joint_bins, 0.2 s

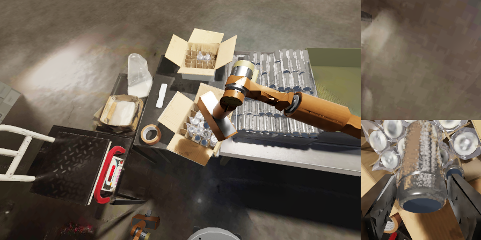R joints 52 95 7 -51 82 87 129, 740 119 219, 19 16 -97, -80 -55 -24, 32. L joints 73 99 -94 -81 8 44 -16, 295 457 -410, 11 -1 -99, 1 -100 1, 84. Camera 485 132 801, 41 16 -90, 12 -99 -12

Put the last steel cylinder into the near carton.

114 138 150 164 140 105 157 0 128 128 128 128 128 128 128 254
